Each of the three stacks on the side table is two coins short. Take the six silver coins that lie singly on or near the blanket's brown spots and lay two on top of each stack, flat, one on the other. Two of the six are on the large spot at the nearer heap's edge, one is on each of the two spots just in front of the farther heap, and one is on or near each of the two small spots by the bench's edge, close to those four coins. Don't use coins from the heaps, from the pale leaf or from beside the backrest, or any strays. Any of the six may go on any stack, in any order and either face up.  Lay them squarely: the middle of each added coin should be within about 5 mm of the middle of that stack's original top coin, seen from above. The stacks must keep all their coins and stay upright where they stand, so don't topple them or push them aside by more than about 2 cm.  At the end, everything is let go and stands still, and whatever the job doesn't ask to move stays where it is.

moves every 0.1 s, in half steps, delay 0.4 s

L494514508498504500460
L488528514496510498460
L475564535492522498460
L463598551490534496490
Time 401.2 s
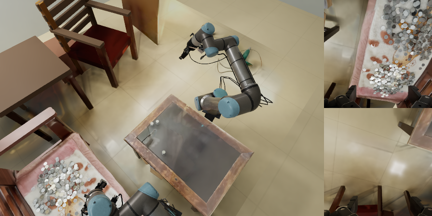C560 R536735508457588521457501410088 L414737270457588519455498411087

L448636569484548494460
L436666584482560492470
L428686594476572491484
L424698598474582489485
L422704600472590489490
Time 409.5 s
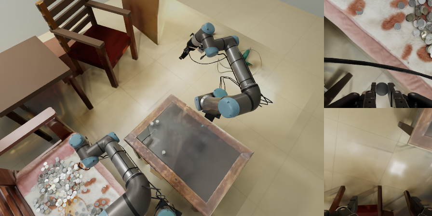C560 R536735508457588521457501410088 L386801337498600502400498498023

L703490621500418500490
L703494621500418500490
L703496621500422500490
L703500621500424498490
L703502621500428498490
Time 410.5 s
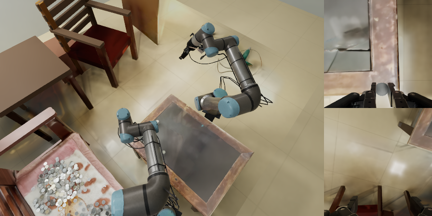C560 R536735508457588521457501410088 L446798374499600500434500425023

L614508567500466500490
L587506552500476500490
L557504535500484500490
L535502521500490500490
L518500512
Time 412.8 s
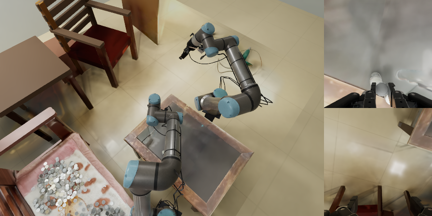C560 R536735508457588521457501410088 L488805403500600500466500406023

L500508498500500500509
L500506498500500500509
L500506498500500500509
L500504498500500500508
hold
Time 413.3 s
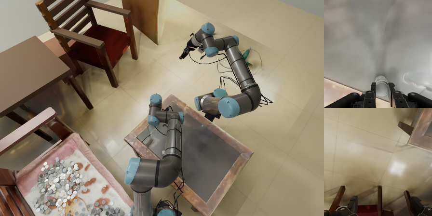C560 R536735508457588521457501410088 L490808405500600500466500406023

hold
hold
hold
hold
hold
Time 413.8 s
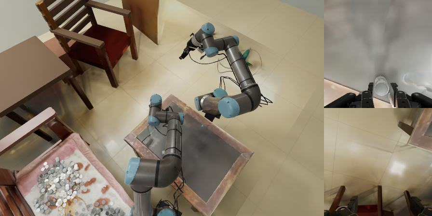C560 R536735508457588521457501410088 L490809404500600500466500406032

L496486496
L492472492
L461454467500504500500
L433438446502506500500
L392442413504510500500
L359452383504512500500
L337468364504514500500
L324480352506516500500
L318494346506518500500
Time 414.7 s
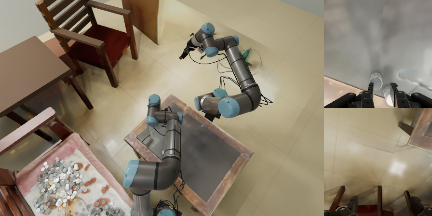C560 R536735508457588521457501410088 L486805401500600500465500406032

L314506342506520500500
L314514340506520500500
L314522340508522500500
L314528340508522498500
L314534340508524498500
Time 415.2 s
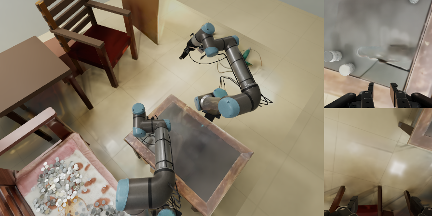C560 R536735508457588521457501410088 L462800381501600502458502409032

L316538342508524498500
L316542342508524500500
L318548344508522500500
L318554344508522500500
L320564344506520500500
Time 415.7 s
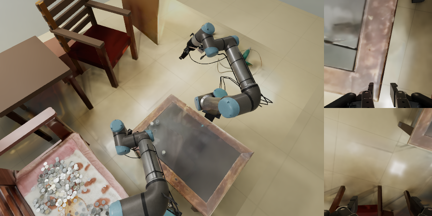C560 R536735508457588521457501410088 L434804358502600505448506415032

L320570344506520500500
L328574350506518500500
L334576356504518500500
L357572377504516500500
L375568393504514500500
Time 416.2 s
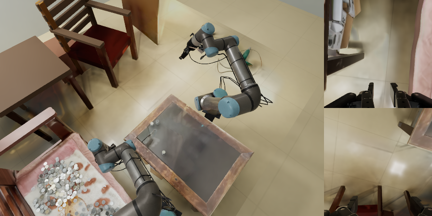C560 R536735508457588521457501410088 L406812335503600509438509422032

L406558418504510500500
L428546438504508500500
L453530461
L471518477
L484508488
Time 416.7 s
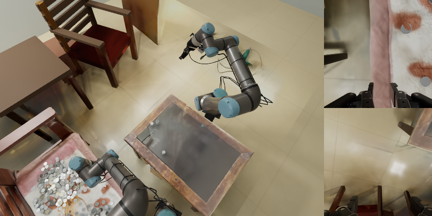C560 R536735508457588521457501410088 L384823315505599511432511428032

L490504494
L494500498
L496500500
hold
hold
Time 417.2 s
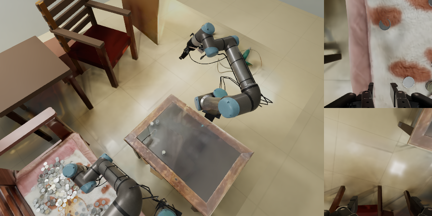C560 R536735508457588521457501410088 L377828308505599512430512430032

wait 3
L490506488498500500500
L479510474
L461522455496500498500
L449534439494500496500
L449540441494500496500
L455546447494500496500
L469542463
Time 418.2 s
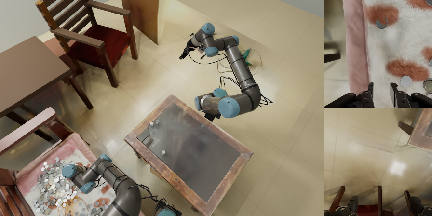C560 R536735508457588521457501410088 L375828307505599512429512430032

L481538476
L490530488
L496522494
L498514498
L500508498
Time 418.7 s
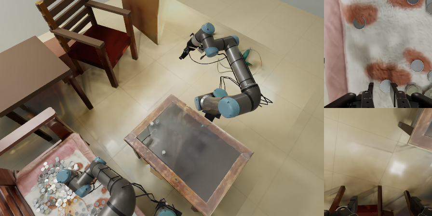C560 R536735508457588521457501410088 L368834300507599509430511430032

L500506498
L500504498
hold
hold
hold
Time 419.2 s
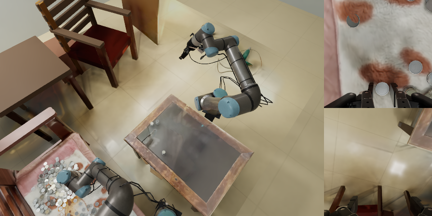C560 R536735508457588521457501410088 L367837299507599509430511430032

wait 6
L500500500500500500468
L500500500500500500468
L500500500500500500468
hold
L502502500500500500477
L502502500500500500477
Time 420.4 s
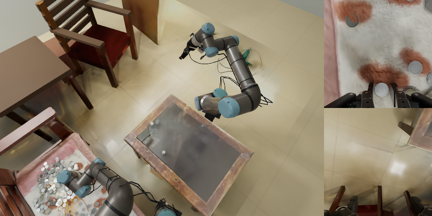C560 R536735508457588521457501410088 L367837299507599509430511430032

L502484500500498500477
L502468500
L502424502498496500490
L500380504500494502490
L519338524498492502490
L539310541498490502490
L580320574498488502490
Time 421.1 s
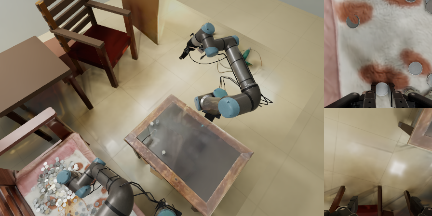C560 R536735508457588521457501410088 L368836298507599508430511429023

L612338601498486504490
L643372627498484504490
L663402642496482504490
L678432652496482502490
L684450658496480502490
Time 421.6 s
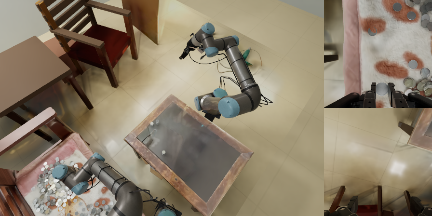C560 R536735508457588521457501410088 L372815303506600507433510426023

L688464660496480502490
L690474661496478502490
L692482661496478502490
L692486661496478504490
L692492661496478504490
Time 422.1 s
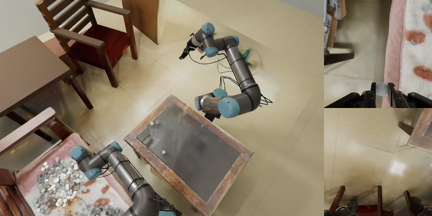C560 R536735508457588521457501410088 L396800324504600506440507420023

L692494661496478504490
L694498661496480502490
L692500663496480502490
L692504665496480502490
L692506665496482502490
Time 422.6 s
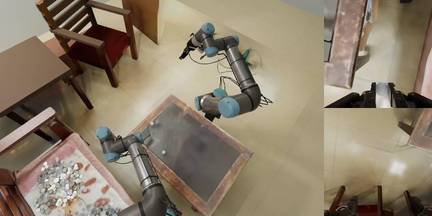C560 R536735508457588521457501410088 L425798349503600504449504414023

L688508662496484502490
L684510656496484502490
L663510638498486502490
L645510623498488502490
L612508595498492500490
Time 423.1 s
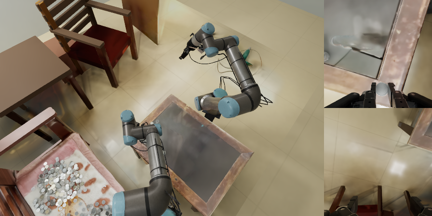C560 R536735508457588521457501410088 L456799375501600501459501409023

L588506574498494500490
L557504549
L535502531
L520500518
L510498510
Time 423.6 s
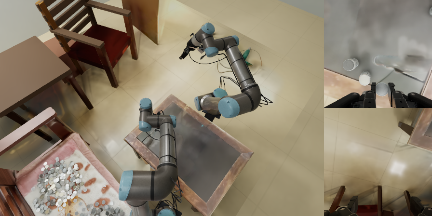C560 R536735508457588521457501410088 L476801393500600499465499406023

L506496506
L504496506
L502496504
L502498502
hold
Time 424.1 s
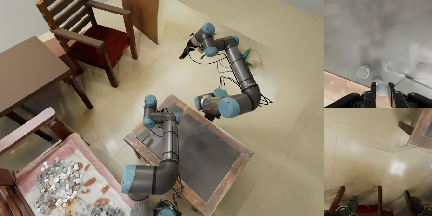C560 R536735508457588521457501410088 L481801397500600499466499406023

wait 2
L510506508
L520512518
L535522529502500502490
L547528539
L543534537
L537536531
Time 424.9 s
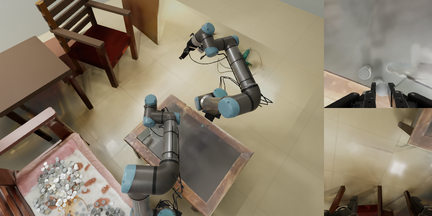C560 R536735508457588521457501410088 L482801398500600499466499406023

L525532521
L514528514
L508520508
L502512504
L500508502500500500514
